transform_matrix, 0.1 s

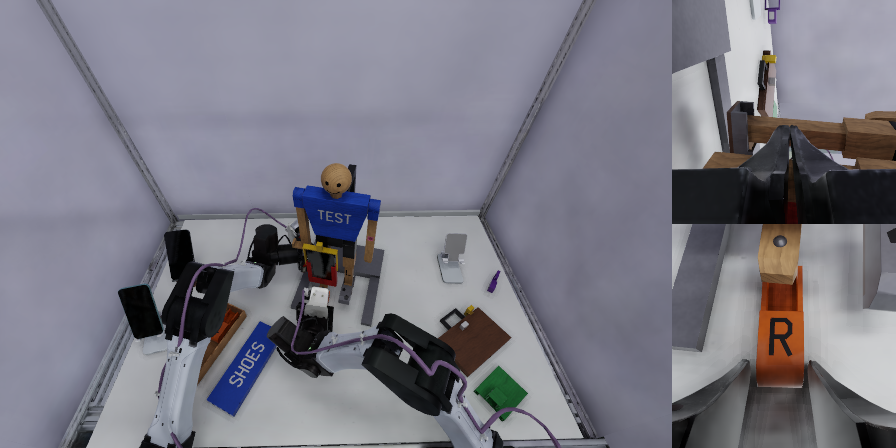R 346 25 22, 91 -16 -38, -18 -98 -1, 44. L 479 -5 113, 23 -97 -11, -2 -12 99, 0. Camera -79 -18 836, 69 -1 -72, -2 -100 0
right matrix: 0.369 -0.178 0.912 0.346 -0.072 -0.984 -0.163 0.025 0.927 -0.005 -0.376 0.022; gripper: 0.044
left matrix: 0.972 -0.020 0.234 0.479 0.230 -0.119 -0.966 -0.005 0.047 0.993 -0.111 0.113; gripper: 0.000

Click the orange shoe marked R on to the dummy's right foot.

right matrix: 0.367 -0.179 0.913 0.346 -0.073 -0.984 -0.164 0.025 0.927 -0.006 -0.374 0.024; gripper: 0.000
left matrix: 0.972 -0.019 0.235 0.479 0.232 -0.120 -0.965 -0.005 0.046 0.993 -0.112 0.113
